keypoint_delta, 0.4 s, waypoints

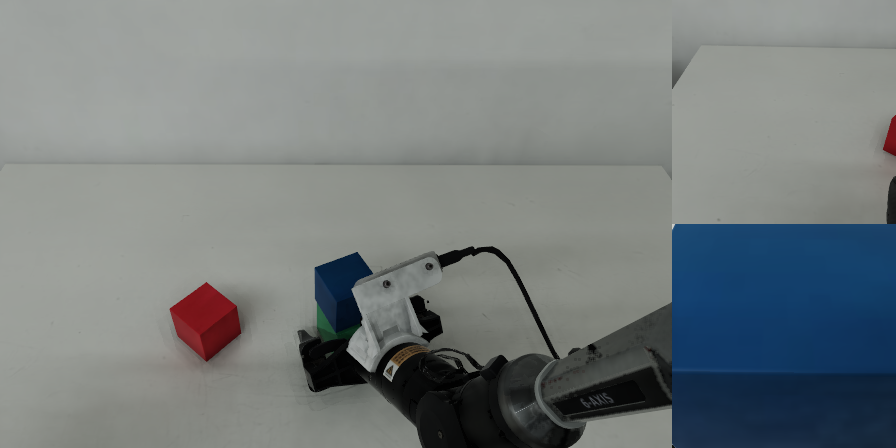R 20 504 368, -38 51 77, 90 -1 44, 88. L -281 371 161, -9 26 96, 100 1 9, 89. Camera 525, 1 69 72, 100 -2 0

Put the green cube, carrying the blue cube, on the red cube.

R500498500495497499503497503 L500500500
